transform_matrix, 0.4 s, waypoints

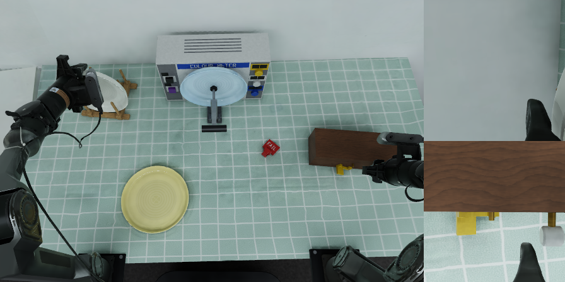R 233 -415 91, 34 -3 -94, -10 -100 -1, 35. L 474 338 190, 87 -10 -49, -49 4 -87, 26. Camera 3 -5 858, 38 2 -92, 0 -100 -2
right matrix: 0.936 -0.095 0.340 0.233 -0.092 -0.995 -0.025 -0.415 0.341 -0.008 -0.940 0.091; gripper: 0.035
left matrix: -0.109 -0.489 0.865 0.474 -0.994 0.041 -0.102 0.338 0.014 -0.871 -0.491 0.190; gripper: 0.026

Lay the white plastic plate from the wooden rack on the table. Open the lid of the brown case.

right matrix: 0.932 -0.106 0.347 0.239 -0.101 -0.994 -0.032 -0.417 0.349 -0.005 -0.937 0.075; gripper: 0.034
left matrix: -0.112 -0.483 0.868 0.474 -0.994 0.044 -0.104 0.337 0.012 -0.875 -0.485 0.190; gripper: 0.000
